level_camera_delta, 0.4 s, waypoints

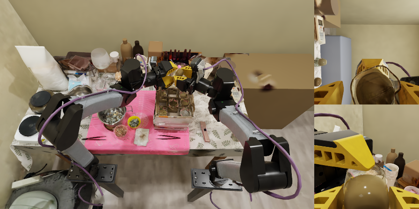R 87 542 503, -81 2 58, 58 2 81, 43. L 67 546 513, 94 2 34, 2 -100 2, 54. Camera 840, 0 84 55, 100 0 0

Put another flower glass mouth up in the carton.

R500500500500500500457 L500496502500500500501
